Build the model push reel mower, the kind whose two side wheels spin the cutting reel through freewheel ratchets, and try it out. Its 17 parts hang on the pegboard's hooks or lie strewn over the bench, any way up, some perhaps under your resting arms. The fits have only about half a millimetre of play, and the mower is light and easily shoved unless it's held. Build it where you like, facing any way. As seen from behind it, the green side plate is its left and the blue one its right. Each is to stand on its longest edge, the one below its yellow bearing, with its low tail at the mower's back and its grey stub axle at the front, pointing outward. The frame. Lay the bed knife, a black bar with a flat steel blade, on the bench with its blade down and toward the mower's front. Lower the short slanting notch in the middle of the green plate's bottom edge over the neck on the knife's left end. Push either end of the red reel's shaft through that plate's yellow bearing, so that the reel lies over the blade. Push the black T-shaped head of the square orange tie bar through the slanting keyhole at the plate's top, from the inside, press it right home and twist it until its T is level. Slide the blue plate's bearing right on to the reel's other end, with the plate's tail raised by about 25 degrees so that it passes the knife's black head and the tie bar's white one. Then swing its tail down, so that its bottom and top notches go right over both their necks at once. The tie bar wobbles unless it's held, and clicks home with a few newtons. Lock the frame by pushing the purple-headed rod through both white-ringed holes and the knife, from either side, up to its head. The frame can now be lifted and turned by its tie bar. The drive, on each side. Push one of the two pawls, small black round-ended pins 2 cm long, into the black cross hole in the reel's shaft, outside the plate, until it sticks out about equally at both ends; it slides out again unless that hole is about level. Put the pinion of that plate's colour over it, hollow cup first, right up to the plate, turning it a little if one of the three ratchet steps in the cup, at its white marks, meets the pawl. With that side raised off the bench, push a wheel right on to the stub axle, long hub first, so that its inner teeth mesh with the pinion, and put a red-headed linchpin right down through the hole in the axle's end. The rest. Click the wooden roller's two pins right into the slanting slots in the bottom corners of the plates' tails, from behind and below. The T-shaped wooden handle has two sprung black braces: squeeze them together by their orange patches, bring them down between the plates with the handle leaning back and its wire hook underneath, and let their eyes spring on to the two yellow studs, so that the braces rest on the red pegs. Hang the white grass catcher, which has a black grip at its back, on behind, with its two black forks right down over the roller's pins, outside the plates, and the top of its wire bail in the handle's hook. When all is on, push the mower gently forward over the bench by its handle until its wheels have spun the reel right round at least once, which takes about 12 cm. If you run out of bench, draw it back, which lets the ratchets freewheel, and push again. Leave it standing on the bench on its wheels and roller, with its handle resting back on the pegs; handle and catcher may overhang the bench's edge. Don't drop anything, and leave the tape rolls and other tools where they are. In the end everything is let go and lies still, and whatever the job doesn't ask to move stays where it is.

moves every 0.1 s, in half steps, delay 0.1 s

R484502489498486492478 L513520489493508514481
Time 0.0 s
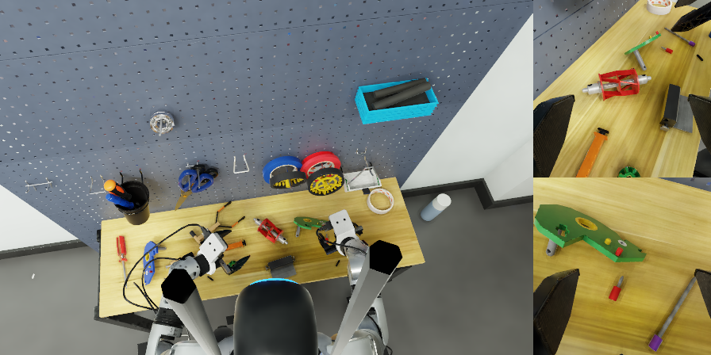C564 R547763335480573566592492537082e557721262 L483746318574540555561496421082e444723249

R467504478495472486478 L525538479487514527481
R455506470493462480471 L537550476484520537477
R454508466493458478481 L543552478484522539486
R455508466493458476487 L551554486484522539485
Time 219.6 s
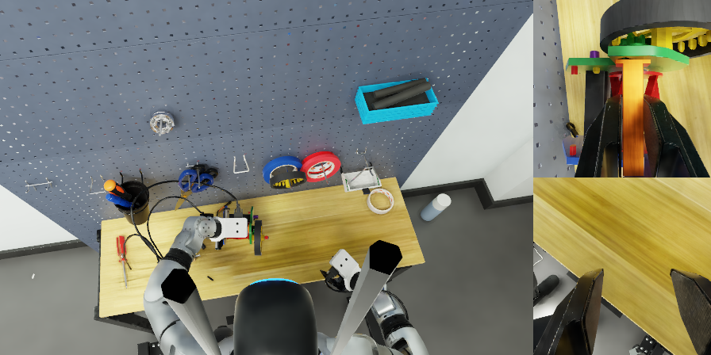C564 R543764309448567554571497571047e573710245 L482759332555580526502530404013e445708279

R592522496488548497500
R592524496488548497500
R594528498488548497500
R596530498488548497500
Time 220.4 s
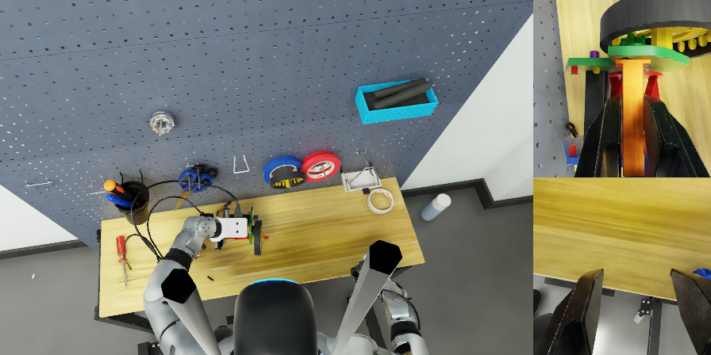C564 R567771310477573564595502532048e572711243 L482759332555580526502529404013e445708279

R548514494494522498500
R540514492494518498500
R538512494494516498500
R538512496494518498500
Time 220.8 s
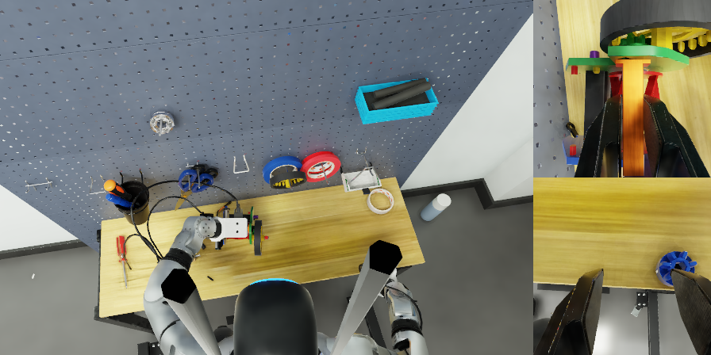C564 R574774310485575564598502521048e571712245 L482759332555580526502529404013e445708279

R536512494494516500500
R530512491494514500500
R530510491496512500500
R526508491496512498500
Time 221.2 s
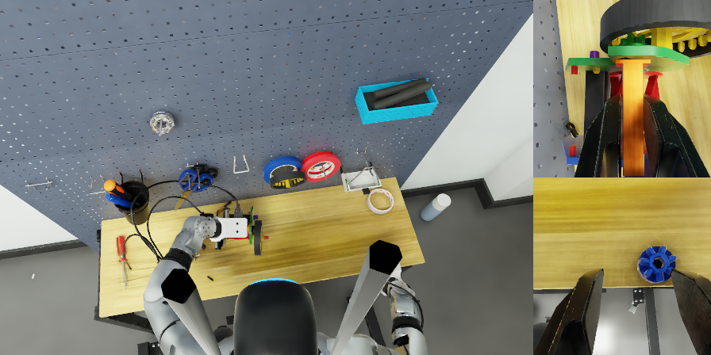C564 R578775311490576564599502513048e571713247 L482759332555580526502529404013e445708279

R528508493496512498500
R522506495496510498500
R518506493496508500500
R514504491498506500500
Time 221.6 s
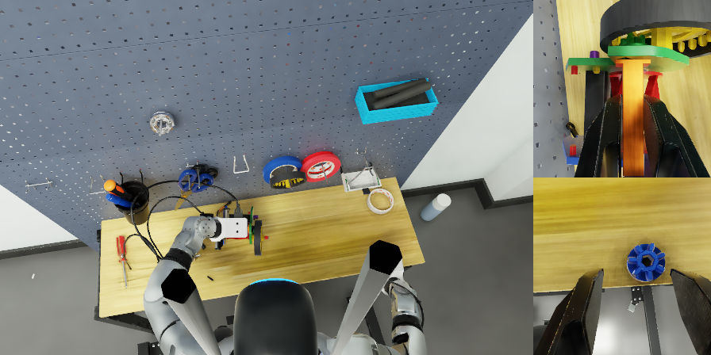C564 R580776311493577563600502509048e570713248 L482759332555580526502529404013e445708279

R512502493
R510502492
R510502492
R510502492
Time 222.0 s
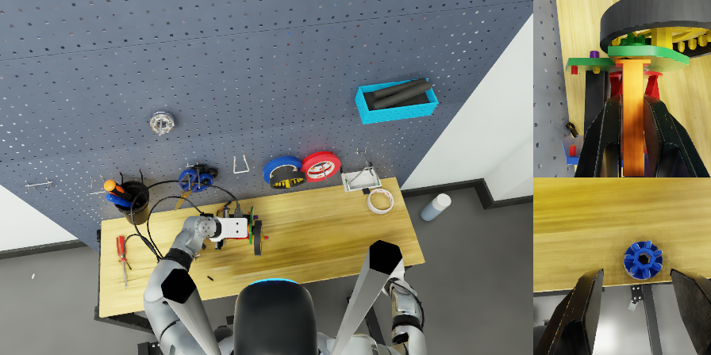C564 R581776311493577563600502508048e570713248 L482759332555580526502529404013e445708279

R506500494
R504500496
hold
hold
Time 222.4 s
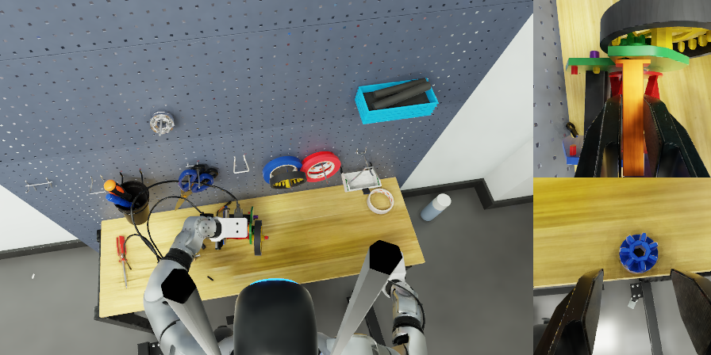C564 R582777310494578563600502507048e570713248 L482759332555580526502529404013e445708279

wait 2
R502506510
R501514516
R503520514498500498500
R500522502
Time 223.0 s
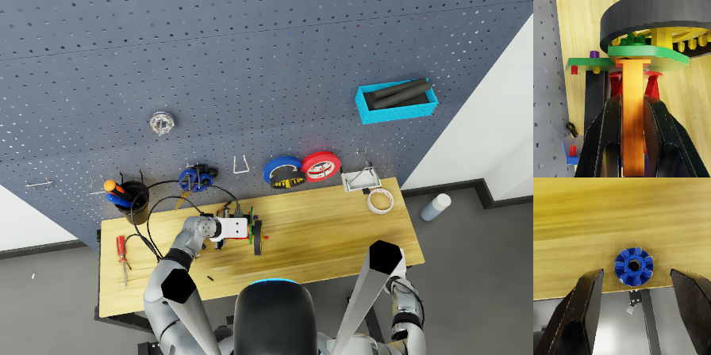C564 R583777313495576564600502506048e570714250 L482759332555580526502529404013e445708279

R498518500
R496518504
R494518508
R496518506
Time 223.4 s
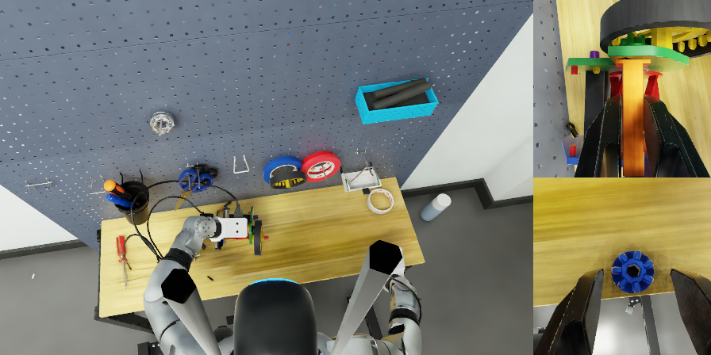C564 R583779314495577564600501506048e569715253 L482759332555580526502529404013e445708279

R496516502
R496514502
R494510500498498498472
R494508498498498500472
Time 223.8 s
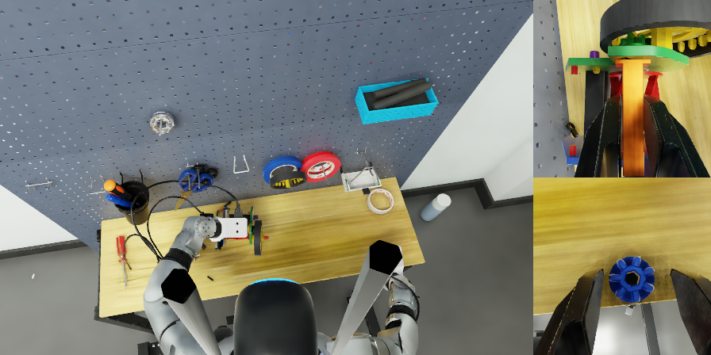C564 R583781315496577564600501506042e567716256 L482759332555580526502529404013e445708279

R494506498500498500483
R492506498500498500489
R494506498498498500489
R494506498498498500489
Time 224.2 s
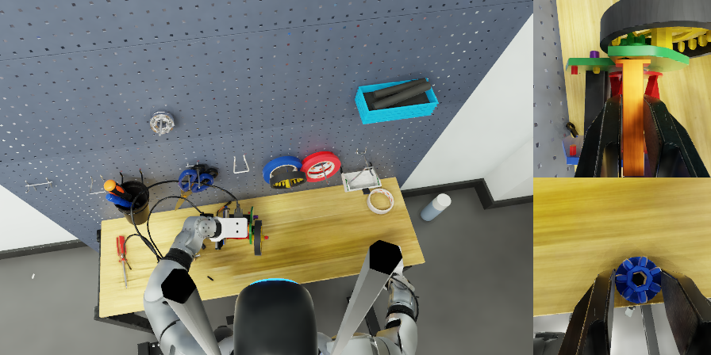C564 R583781315496576564600501506031e567716256 L482759332555580526502529404013e445708279

R494506498
R496506496
R496506496
R496506496
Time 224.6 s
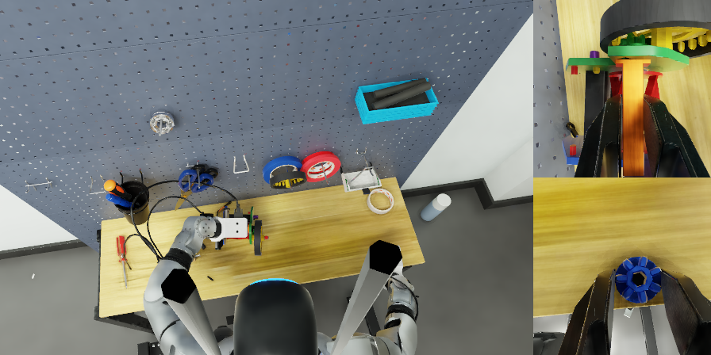C564 R583781315496576564600500507031e567716256 L482759332555580526502529404013e445708279

R496506496
R496504496
R496504496
R496504496
R496504496
R496504496
R498504496
R498504496
R498504496
R478486493498494502490
R456470488498486502490
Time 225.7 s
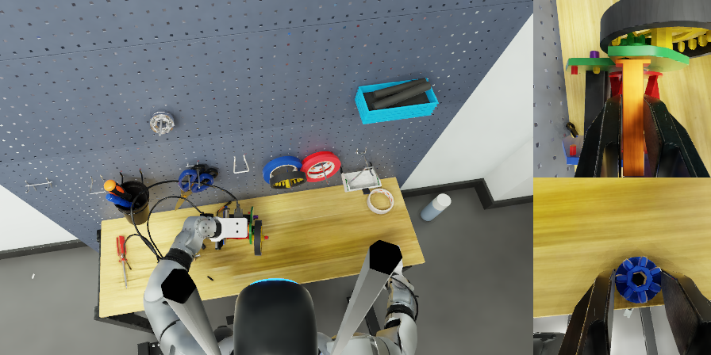C564 R582781315496576564600500507031e567716255 L482759332555580526502529404013e445708279

R434464489500478502490
R422466498504474500490
R420466506508472498490
R422472502506472498490
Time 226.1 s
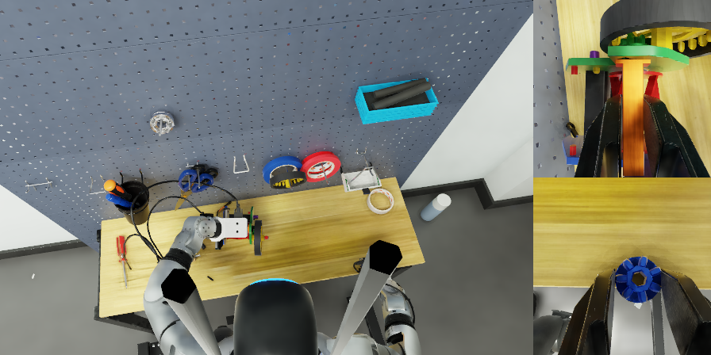C564 R570779310486579560598503520031e569715248 L482759332555580526502529404013e445708279

R424474501506472498490
R424476499506472498490
R424478499506470498490
R420480500506470498490
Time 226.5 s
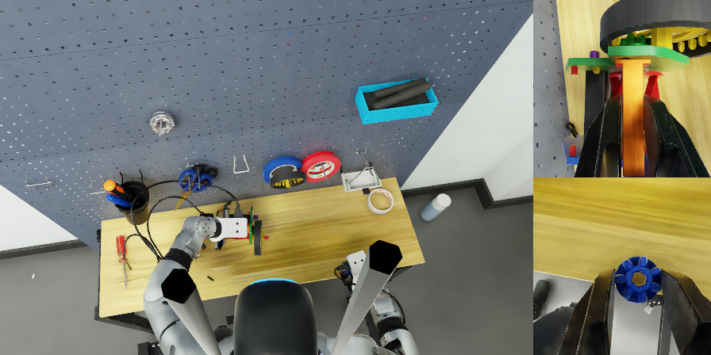C564 R555776308475579557593504536031e569714245 L482759332555580526502529404013e445708279

R422484500506470498490
R420484502506470498490
R416486504506468498490
R418488504504470498490
